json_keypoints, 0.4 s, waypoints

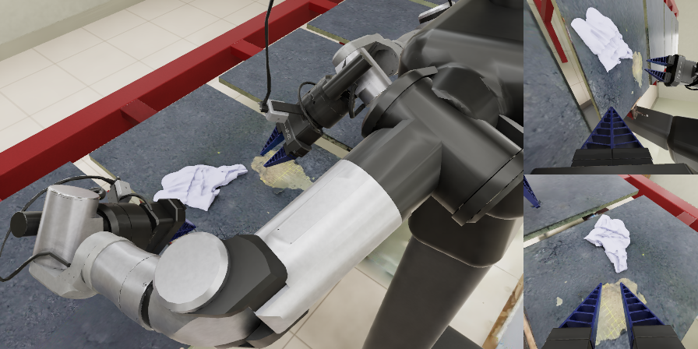R 364 65 61, 46 55 -70, 81 -59 7, 35. L 337 314 79, 7 -73 -67, -22 -67 71, 1. Camera -90 595 745, 45 -52 -73, -75 -66 0
{"right": {"points": [309.0, -0.8, 145.2, 341.9, 81.0, 59.2, 386.3, 48.6, 63.0]}, "left": {"points": [328.6, 402.5, 160.3, 335.1, 307.4, 86.7, 339.7, 321.3, 72.0]}}

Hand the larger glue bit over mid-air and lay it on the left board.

{"right": {"points": [332.9, 3.0, 156.6, 366.9, 64.4, 56.4, 399.1, 28.8, 56.9]}, "left": {"points": [302.6, 472.4, 162.6, 325.5, 395.9, 72.4, 327.5, 412.4, 61.2]}}
